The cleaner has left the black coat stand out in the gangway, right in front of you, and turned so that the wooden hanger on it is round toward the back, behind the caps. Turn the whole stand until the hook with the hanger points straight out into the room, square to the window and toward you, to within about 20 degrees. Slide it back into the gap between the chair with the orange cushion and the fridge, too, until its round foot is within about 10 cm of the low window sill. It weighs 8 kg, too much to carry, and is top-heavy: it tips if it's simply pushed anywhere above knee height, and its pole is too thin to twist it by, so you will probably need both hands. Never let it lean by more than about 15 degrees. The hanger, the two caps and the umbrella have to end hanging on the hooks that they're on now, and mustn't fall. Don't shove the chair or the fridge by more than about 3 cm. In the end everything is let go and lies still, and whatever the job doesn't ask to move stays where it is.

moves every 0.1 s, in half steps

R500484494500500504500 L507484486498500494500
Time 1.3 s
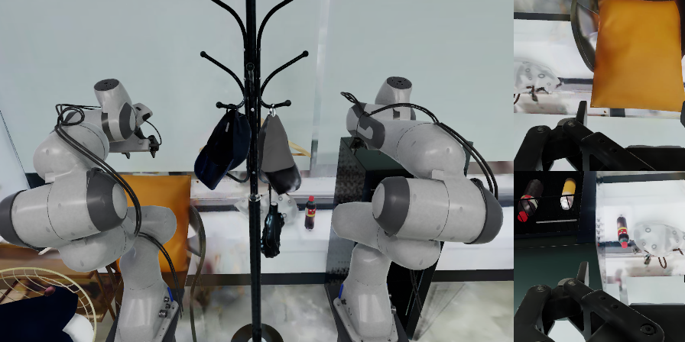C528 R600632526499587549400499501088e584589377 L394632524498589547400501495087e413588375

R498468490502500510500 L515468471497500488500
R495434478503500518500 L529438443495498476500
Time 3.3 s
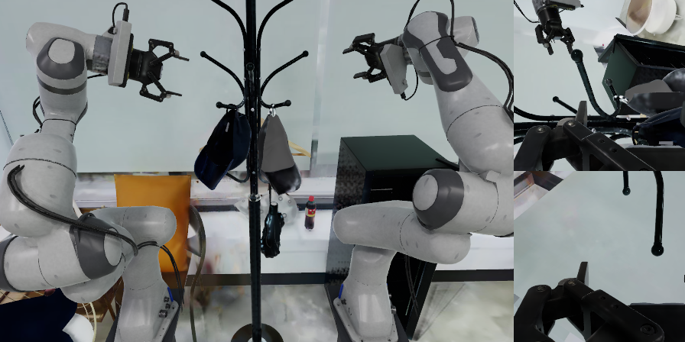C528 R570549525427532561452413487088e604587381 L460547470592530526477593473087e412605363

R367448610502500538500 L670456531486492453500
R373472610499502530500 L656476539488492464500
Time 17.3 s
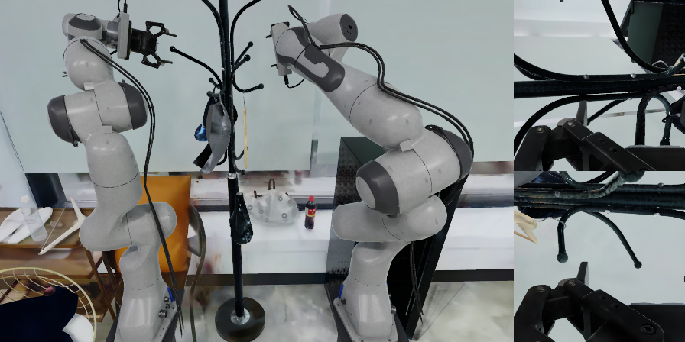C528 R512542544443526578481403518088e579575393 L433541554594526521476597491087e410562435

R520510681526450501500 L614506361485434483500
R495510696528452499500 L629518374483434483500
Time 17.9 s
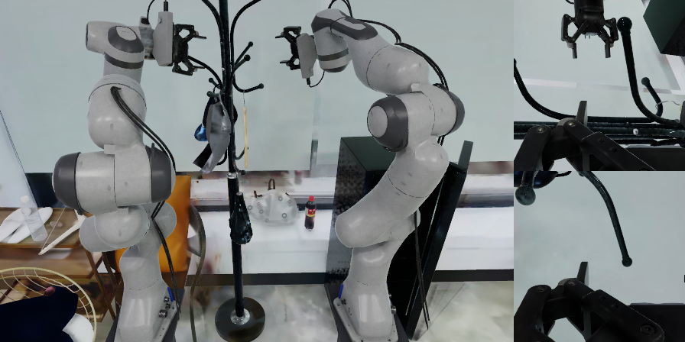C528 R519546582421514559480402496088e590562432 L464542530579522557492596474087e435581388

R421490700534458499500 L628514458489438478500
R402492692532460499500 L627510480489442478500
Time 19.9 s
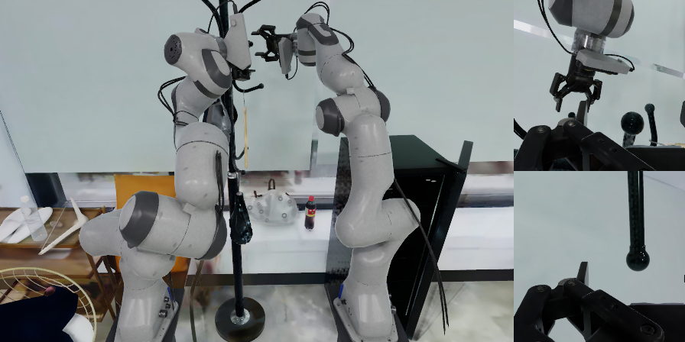C528 R494545622407503536485406469088e572578486 L498545531553519583516593468087e460604384

R502502496 L500502496
R500502496 L500502496
R500502496 L500502496
R502502496 L500502496
R502502496 L500502496
R502502496 L500502496
R502502496 L500502496
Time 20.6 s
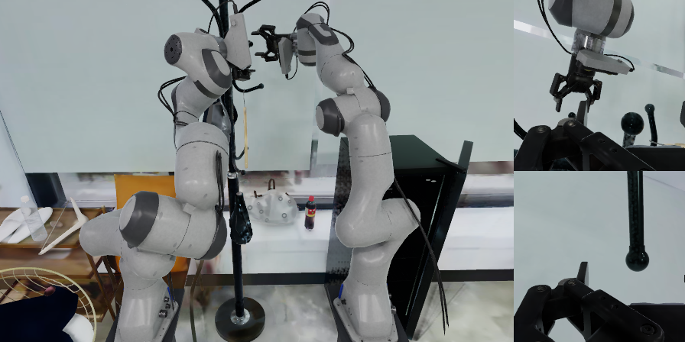C528 R494545622407503536485406469088e572578486 L498545531553519583516594469087e460604384

R486504495498502500460 L490508508502500504460
R470504491498502500460 L481512519502500506460
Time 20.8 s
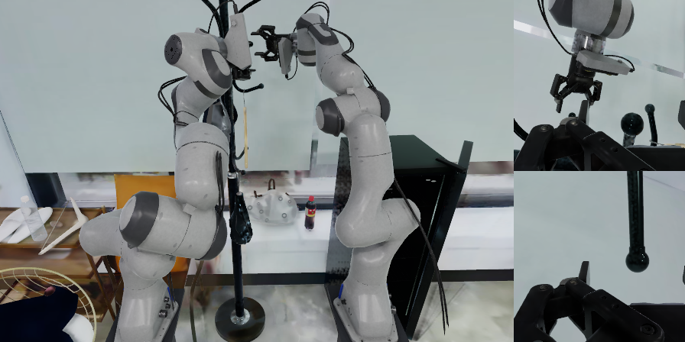C528 R494545622407503536485406469086e572578486 L498545531553519583516594469084e460604384

R470504493498504500460 L481512521502500506460
R476504497500504498460 L485512523502500504460
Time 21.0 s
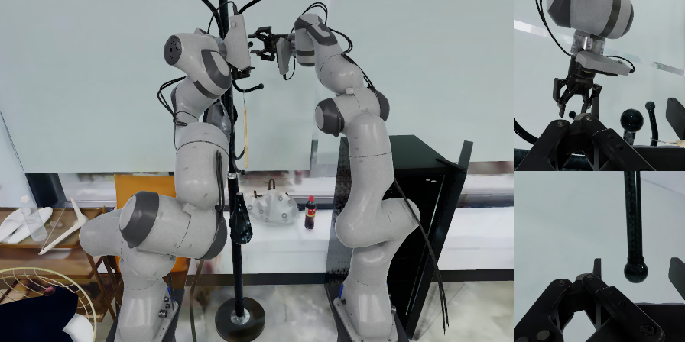C528 R491545621406503535486406469060e571578486 L497545532553519583515594469061e460604384

R486504503500506498460 L489508519502500502460
R494504506500506498460 L493506514500500502460
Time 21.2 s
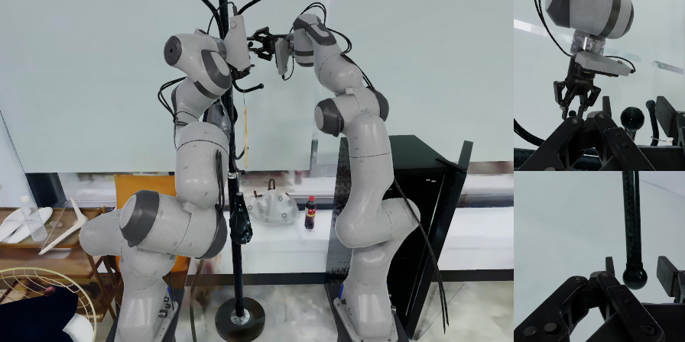C528 R490545620406503534486406469040e571578486 L497546533552519583515594469043e460604384

R498504508500508498460 L492504510500500502460
R498504508500508498466 L492504510500500502462
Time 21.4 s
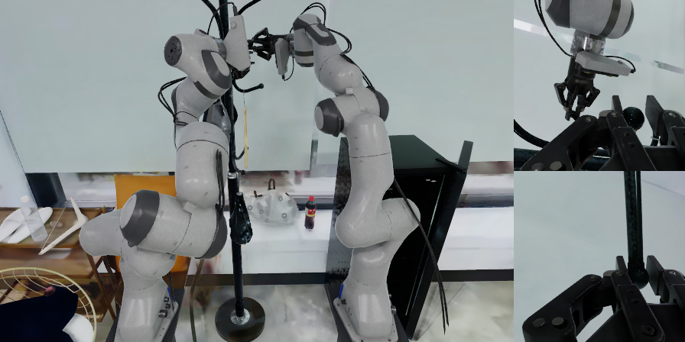C528 R490546620406503534486406470024e571578486 L497546533552519583515594470026e460604384

R498500506500508498476 L492504510500500502471
R498500506500506498478 L492508508500502502478
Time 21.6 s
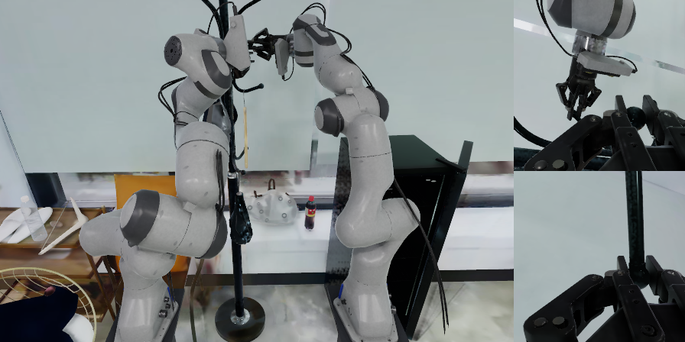C528 R490546620406503535486406470023e571578485 L497545533552518583515594470022e460603384

R508498502500506498478 L502508506500502502478
R520498497500506498478 L512508501500502502478
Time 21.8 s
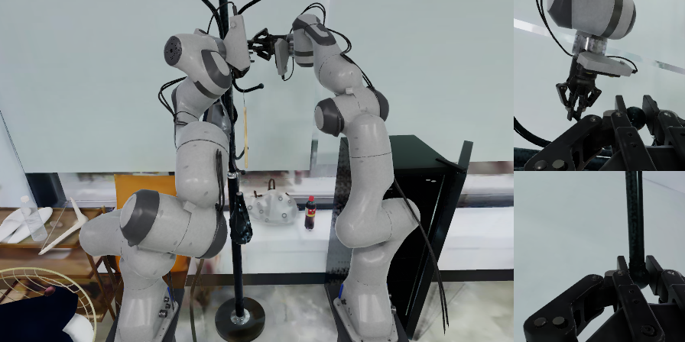C528 R490546621407503536485406470023e571577485 L497545533552518583515594470022e460603384

R548496488500506498490 L528508491
R575494477498508496490 L543508482498500504490
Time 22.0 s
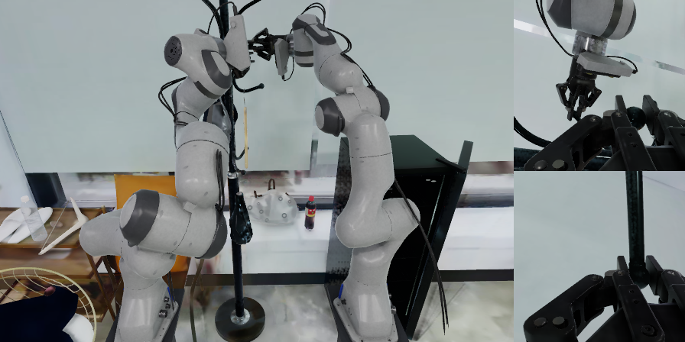C528 R491546620407503537485406470023e571576484 L497545533552518583515594470022e460604384

R611494467498510496490 L551510474496500508490
R638494458496512494490 L553512468494500510490
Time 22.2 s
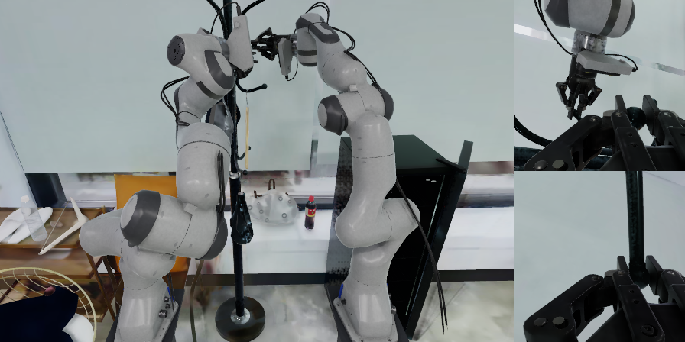C528 R496546619408504539484406470023e573574480 L500545532553519583513595470022e461604384

R652494449496514492490 L531512469493498514490
R656496443494516490490 L507512470493498516490
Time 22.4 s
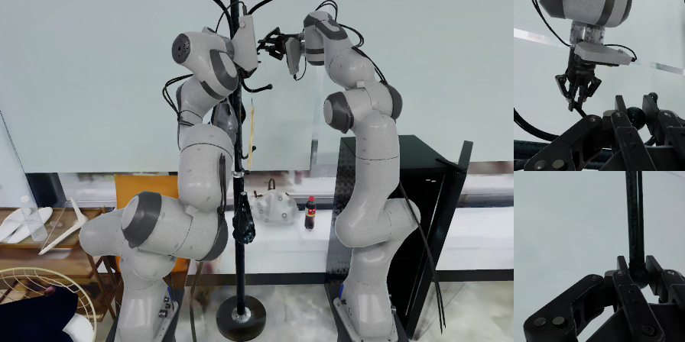C528 R506545617410506543481406472023e576570475 L502546530552521583510595470022e461605384

R647498437492520490490 L475512481491500518490
R637498434490522490490 L450512490491500518490
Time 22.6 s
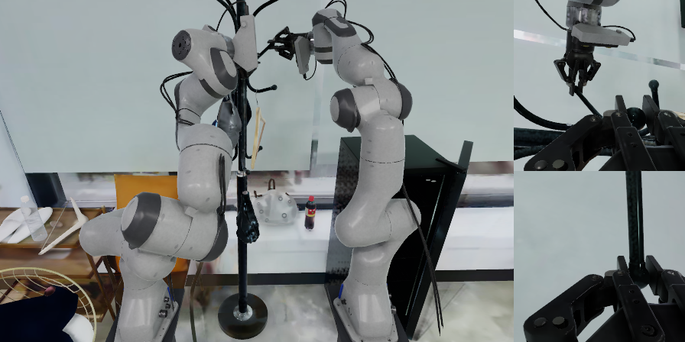C528 R515545615412509547476406474023e580567469 L501546530550524583506595469022e461605384

R627498428488524493490 L434512503493502520490
R621500423486524495490 L426510511493504522490
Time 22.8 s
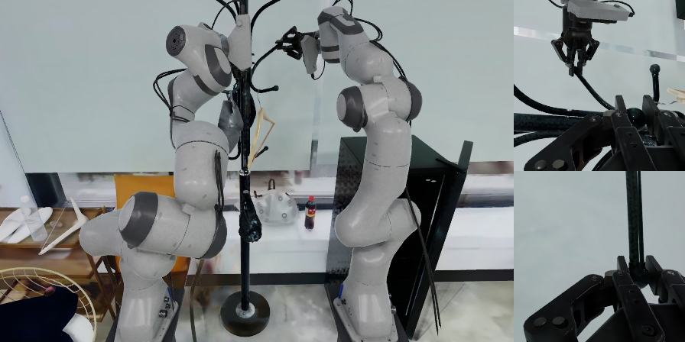C528 R523545611416512553472407477022e582565462 L496546530549526583502595469022e460603384

R616500415484526497490 L427510521495506524490
R612500407482526497490 L431510527497506524490
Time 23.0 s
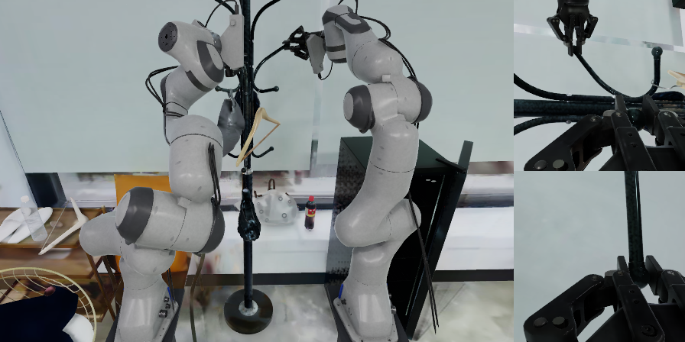C528 R530545607420515558469407481022e585563454 L490546533548529583497595469022e459600385

R606500399482526499490 L435508533499508524490
R597500394482526501490 L442508537501508522490
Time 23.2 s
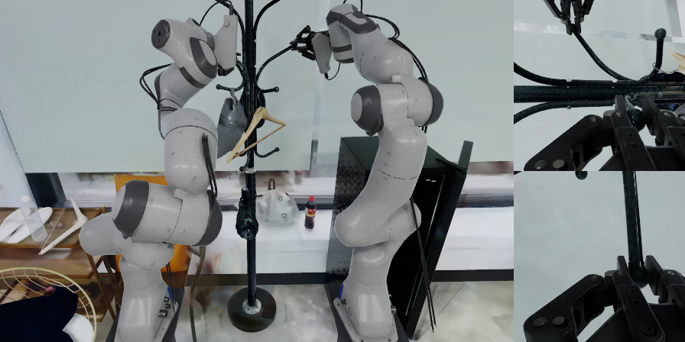C528 R537545602425518563466407486022e588561446 L485547536547530583492595470022e457597386

R587500388482526503490 L446506542503508522490
R579502384480528503490 L450506546503508522490
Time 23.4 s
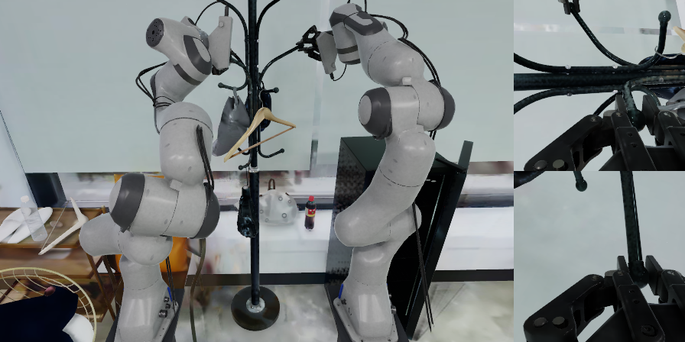C528 R543545595429520568465407491022e590561437 L480547540547531582487595472022e456594388

R571502379480528503490 L454504554505506522490
R563502375480528505490 L457504560507506522490
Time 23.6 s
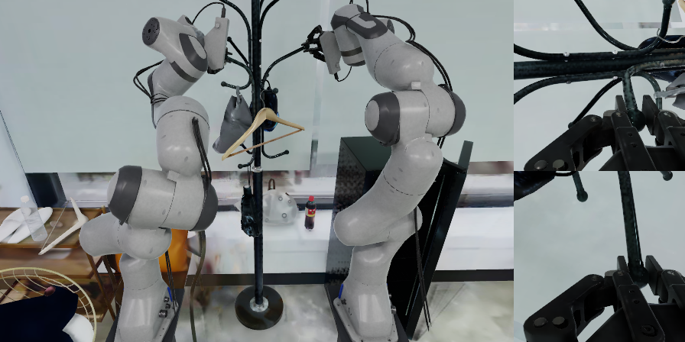C528 R547545588434523572464407497022e591562428 L477547544547532582482595474022e455591391

R553502376482528507490 L463502566509506520490
R545502378482528507490 L469502569511504518490
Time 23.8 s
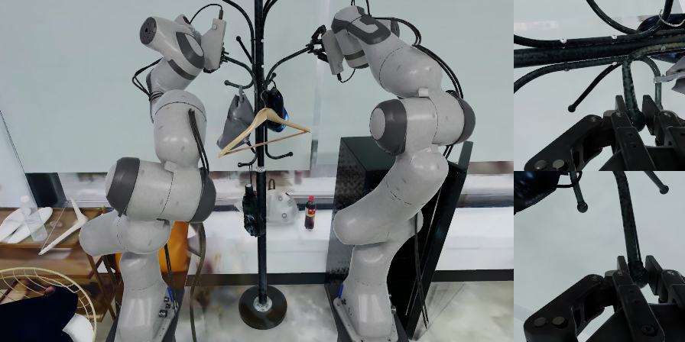C528 R550545580439525575464407502022e591564420 L474547548547532582477594477022e453587394

R539504396484526507490 L481500577511504516490
R534504416484524507490 L490498583511504514490
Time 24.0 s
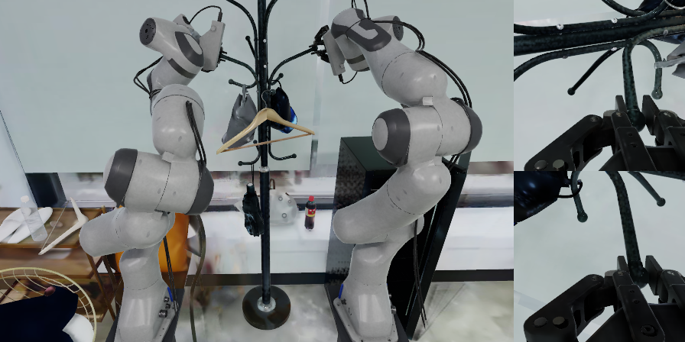C528 R552545573443526578465407506022e590566412 L472547554546531583473594480022e452584397

R532506451486520509490 L502498588508504510490
R527506479488518509490 L506496590508502506490
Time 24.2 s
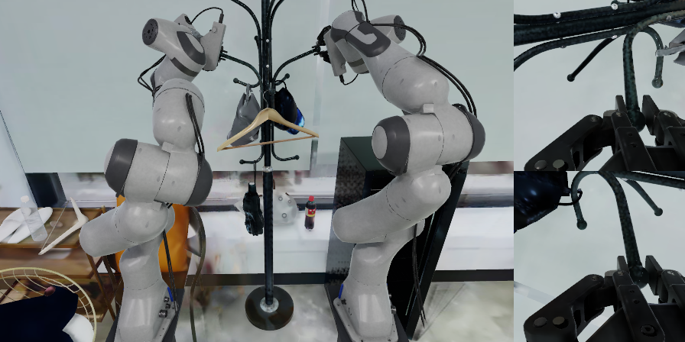C528 R554545569447527580466406509022e589567408 L472547560547530583470594483022e451581401

R525506511490512506490 L510496588504502504490
R521506533490510506490 L512496584
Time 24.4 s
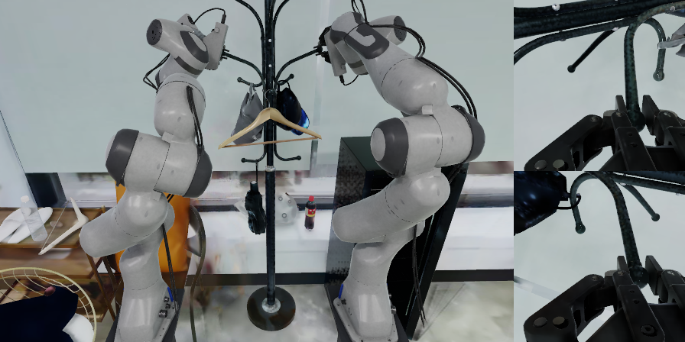C528 R556546570449527582467406511022e588567407 L473547566547529583469594484022e451578406

R518508549490506504490 L509496576
R513508560492504504490 L505498570
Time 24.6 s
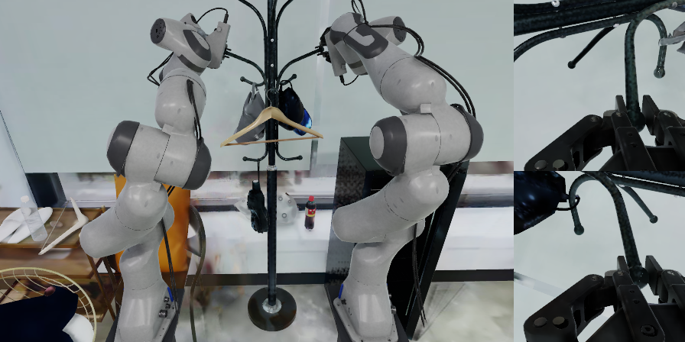C528 R558546572451527583468406512022e588567408 L475547571547530583469594484022e450576410

R509506558492500504490 L500498556
R502506552492498502490 L494498544
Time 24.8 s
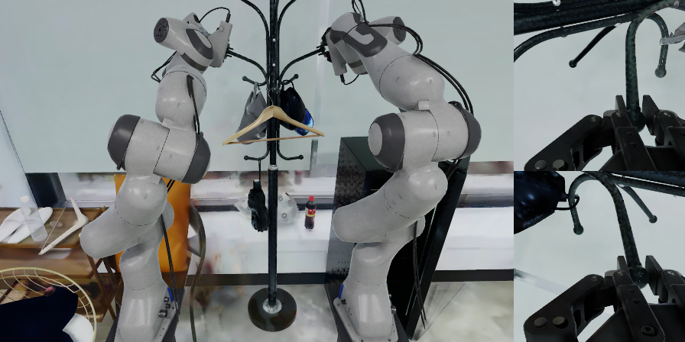C528 R559546575452527583468406512022e588566410 L476547575548529583469594485022e449574413

R494504542492496502490 L487498531
R492504534492496502490 L483500521
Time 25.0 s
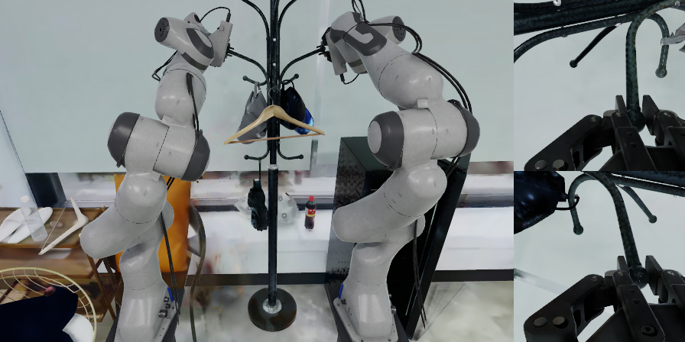C528 R559546576452527583469406513022e588566411 L477546576548529582469594485022e449574415

R493504526492496502540 L483500513500496500540
R497504522492496502540 L480498509500496500540
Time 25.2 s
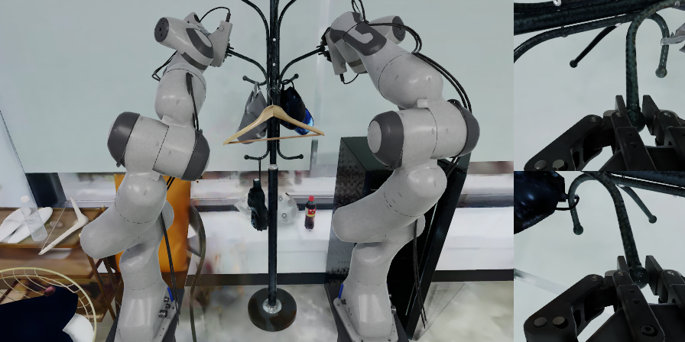C528 R559546576451528583468406513027e588566412 L476546576548529583469594485026e449573415

R512494495492496502540 L467490481500496500540
R529478469494496502540 L460480452500498502540
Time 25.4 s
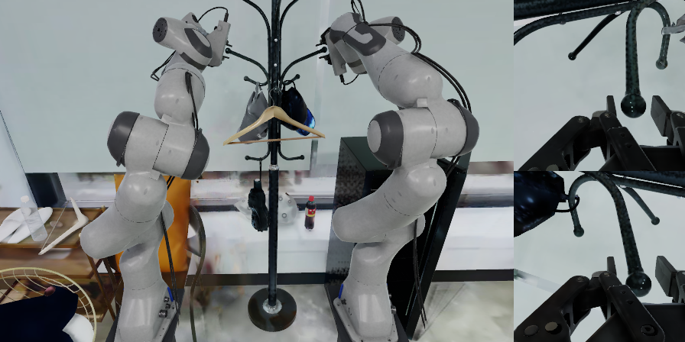C528 R559547576451528583468406513047e588566411 L474546577547529583470594485043e448573415

R551464432494498502540 L448468412500500502540
R572454401494498502537 L441464379500500502539
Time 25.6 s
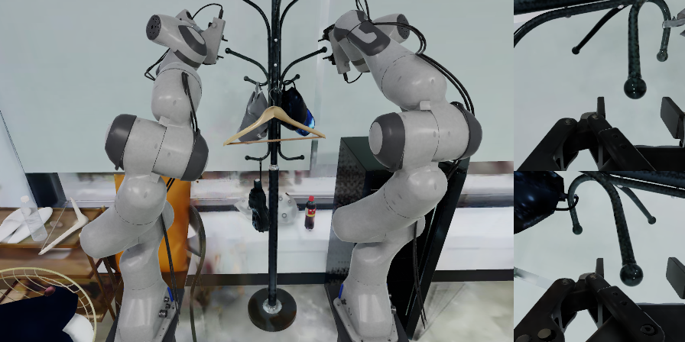C528 R562544572451528583468406512066e588567408 L469543573547528584470594485061e448574412

R560466415494498504527 L457476396498500502531
R539484442492500504518 L477494423498500502522
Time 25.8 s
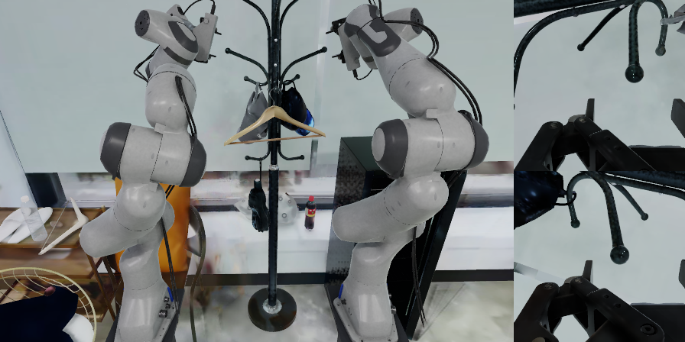C528 R567540565450526583468406511084e589569404 L465539566547527584470594487078e448576407

R519502473490500504508 L494510454496500502513
R508512496488500503500 L501518474494500500505
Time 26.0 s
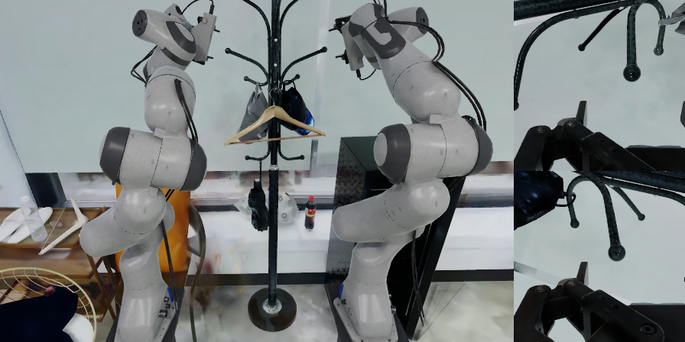C528 R567539562450526583468406510088e589570401 L465539564547527584469594487087e448577405

R506514506488500505500 L501516480494500500500
R508510508490502504500 L503510482494500500500
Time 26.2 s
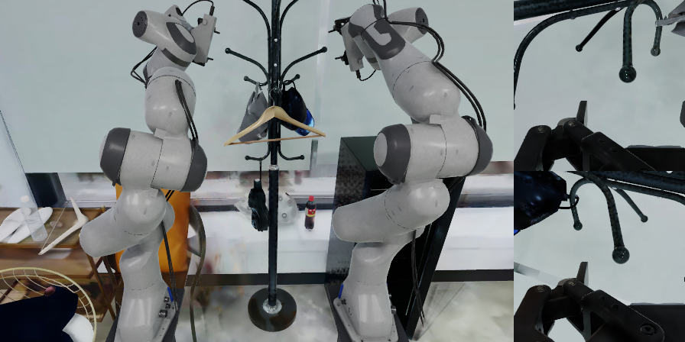C528 R567541562450527582468406512088e589570401 L465540563547528584469594486087e448577405

R510504508492502502500 L503506482
R508498506 L501500486
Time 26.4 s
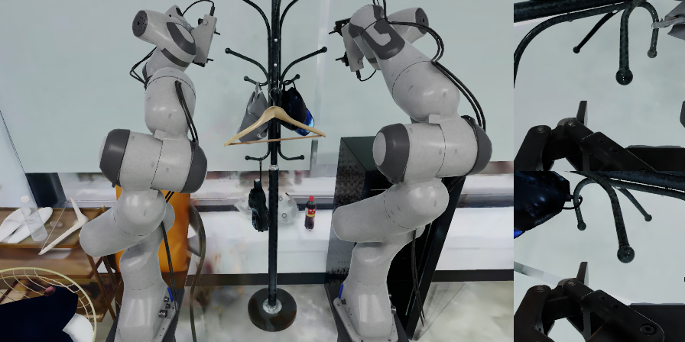C528 R568542562450529582469406514088e588570401 L465541562547529584469594485087e448577404

R504494504 L500500490
R502490504
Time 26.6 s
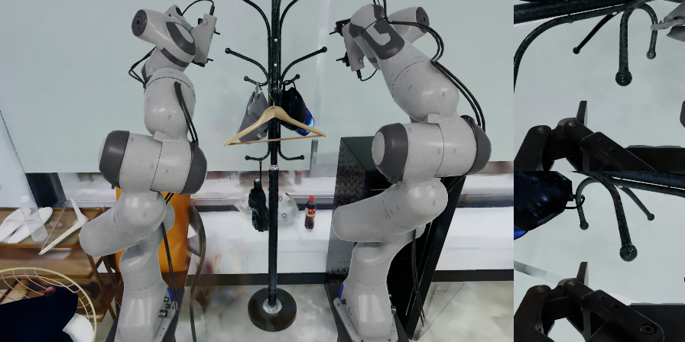C528 R568542562450530582469406515088e588570402 L465541561547529583469594485087e448578403

R500490504
R500494504
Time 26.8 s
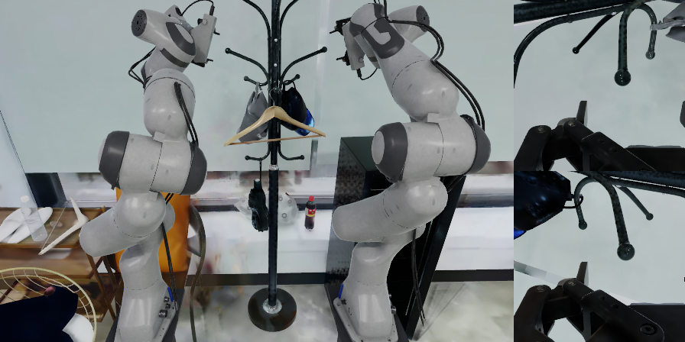C528 R568541563450530582469406515088e588570402 L465541561547529583469594484087e448578403

R500496502
hold
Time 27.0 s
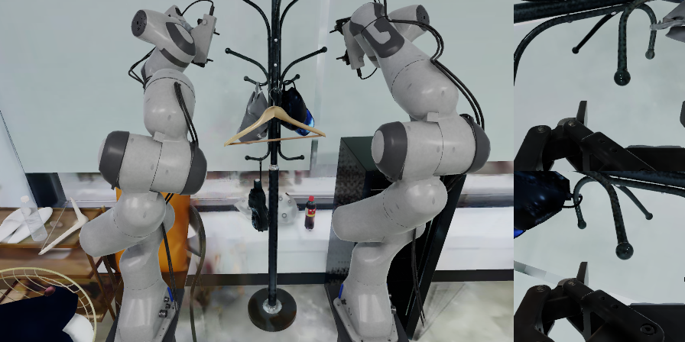C528 R568541563450530582469406515088e588569402 L465541561547529583469594484087e448578403

hold
hold
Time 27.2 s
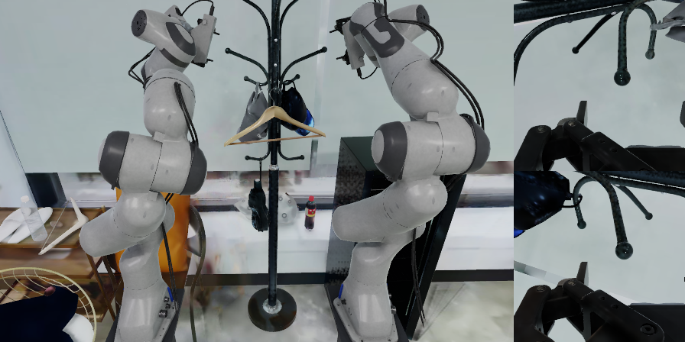C528 R568541563450530582469406515088e588569403 L465541561547529583469594484087e448578403

hold
hold
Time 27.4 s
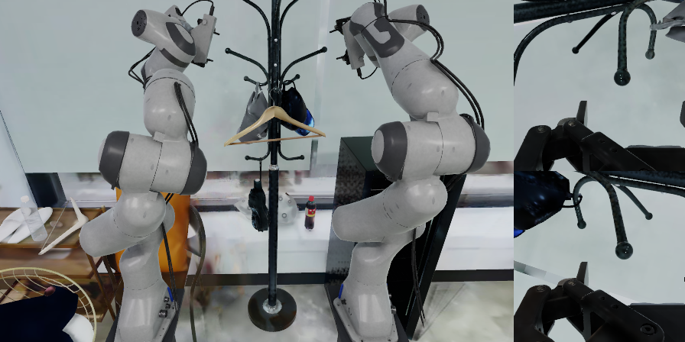C528 R568541563450530582469406515088e588569403 L465541561547529583469594484087e448578403

hold
hold
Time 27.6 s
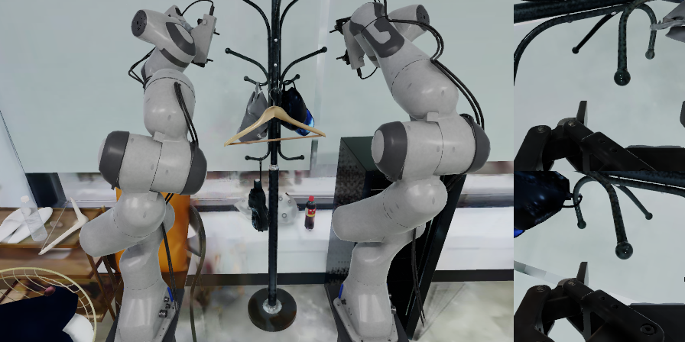C528 R568541563450530582469406515088e588569403 L465541561547529583469594484087e448578403

hold
hold
